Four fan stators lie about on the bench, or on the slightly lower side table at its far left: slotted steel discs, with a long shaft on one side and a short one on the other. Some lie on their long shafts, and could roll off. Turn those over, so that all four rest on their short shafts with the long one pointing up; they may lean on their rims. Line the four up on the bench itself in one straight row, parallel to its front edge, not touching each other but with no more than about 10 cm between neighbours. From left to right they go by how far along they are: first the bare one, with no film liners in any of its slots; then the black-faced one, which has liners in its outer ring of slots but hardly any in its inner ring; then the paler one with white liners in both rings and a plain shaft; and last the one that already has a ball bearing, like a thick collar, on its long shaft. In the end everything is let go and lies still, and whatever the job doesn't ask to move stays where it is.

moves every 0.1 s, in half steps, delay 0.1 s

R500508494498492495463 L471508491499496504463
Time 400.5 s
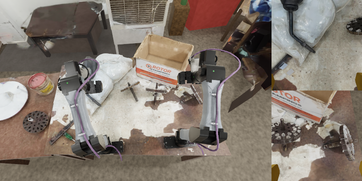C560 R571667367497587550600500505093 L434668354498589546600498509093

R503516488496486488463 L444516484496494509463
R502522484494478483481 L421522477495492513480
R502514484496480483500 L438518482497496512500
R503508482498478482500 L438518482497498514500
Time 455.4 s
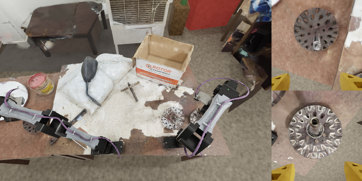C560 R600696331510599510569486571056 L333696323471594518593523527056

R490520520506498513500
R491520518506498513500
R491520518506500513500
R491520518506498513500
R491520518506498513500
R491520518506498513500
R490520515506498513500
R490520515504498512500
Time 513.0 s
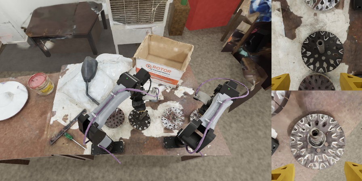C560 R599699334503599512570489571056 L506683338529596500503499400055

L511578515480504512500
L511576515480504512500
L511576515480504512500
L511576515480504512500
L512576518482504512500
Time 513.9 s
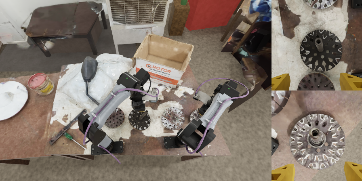C560 R599699334503599512570489571056 L506683338529596499502499400055

hold
hold
L505522509494500504500
L511546515487500510500
L513552516487500510500
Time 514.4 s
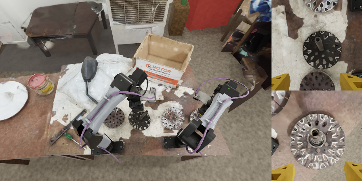C560 R599699334503599512570489571056 L504677336533594505502504400055

L513552516487500510500
L513550516487500510500
L513550516487500510500
L515550517487500510500
L513550516487500510500
L513550516487500510500
L513550516487500510500
L513550516487500510500
L513550516487500510500
L511548515488500508500
L509538510491500507500
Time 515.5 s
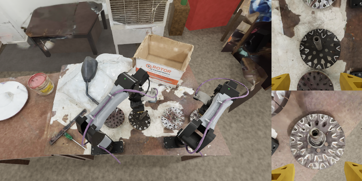C560 R599699334503599512570489571056 L504681336529596500502500400055

done
